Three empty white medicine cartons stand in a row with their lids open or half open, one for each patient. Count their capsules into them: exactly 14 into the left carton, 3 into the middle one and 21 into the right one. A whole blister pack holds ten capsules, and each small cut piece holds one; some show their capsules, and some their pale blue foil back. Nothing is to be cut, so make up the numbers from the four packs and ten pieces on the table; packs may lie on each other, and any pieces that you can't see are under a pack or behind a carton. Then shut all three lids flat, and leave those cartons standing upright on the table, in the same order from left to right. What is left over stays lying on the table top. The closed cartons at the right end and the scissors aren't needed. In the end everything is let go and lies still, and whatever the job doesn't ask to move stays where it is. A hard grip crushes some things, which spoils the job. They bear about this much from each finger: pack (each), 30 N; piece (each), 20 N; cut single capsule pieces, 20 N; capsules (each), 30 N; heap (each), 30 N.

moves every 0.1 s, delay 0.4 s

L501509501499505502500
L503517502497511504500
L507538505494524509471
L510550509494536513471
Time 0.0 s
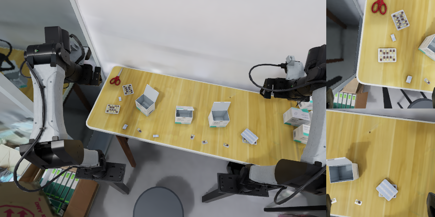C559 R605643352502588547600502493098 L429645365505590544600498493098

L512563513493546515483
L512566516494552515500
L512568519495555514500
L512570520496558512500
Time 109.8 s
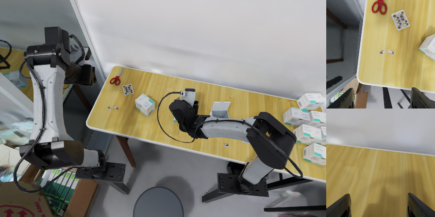C559 R528686374508538592600496493058 L429645365504589545600499493056

R499513494
R500520490
R500527484
R500532480
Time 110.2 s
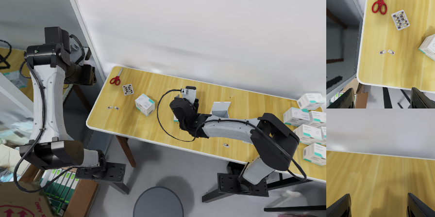C559 R528682374507536593600499493058 L429645365504589545600499493056

R502534482
R504536484499503498500
R505537488499503498500
R505536490500503498500
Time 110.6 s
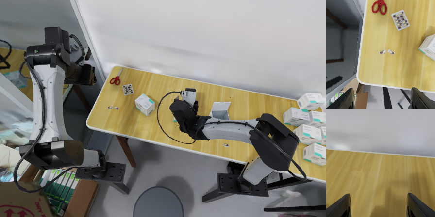C559 R526685371504536593600501495057 L429645365504589545600499493056

R505532493500503498500
R506527494
R505519495
R506515495
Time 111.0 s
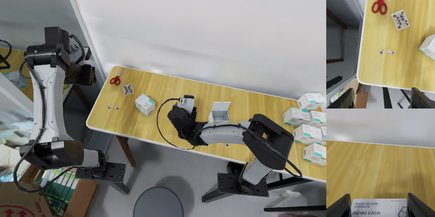C559 R526692368505536593600501495057 L429645365504589545600499493056

R506515495
R506516495499502497500
R507516494499502497500
R507517494499502497500
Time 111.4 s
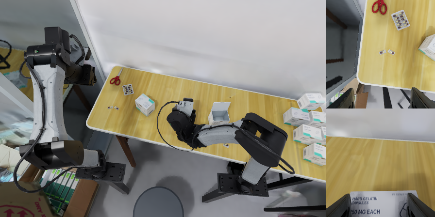C559 R526694368505536593600502494057 L429645365504589545600499493056

R506515495499501497500
R504509497
R502506498
R502507498
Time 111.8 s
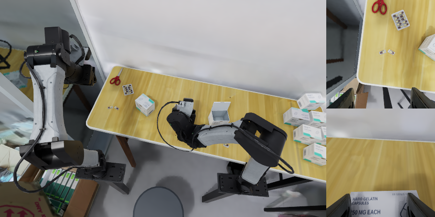C559 R526696367506536593600501493057 L429645365504589545600499493056

R502507498498500498500
R502506498498499498500
R501506498498499498500
R501506498498499498500
